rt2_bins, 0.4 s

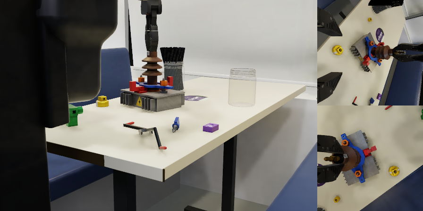R 485 73 220, 1 0 -100, 62 79 1, 25. L 313 302 204, 46 -64 -61, -81 -59 0, 84. Camera -680 -699 297, 83 53 -21, 54 -84 0

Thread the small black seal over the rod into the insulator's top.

0 128 128 133 129 130 128 160 141 120 94 121 123 107 54
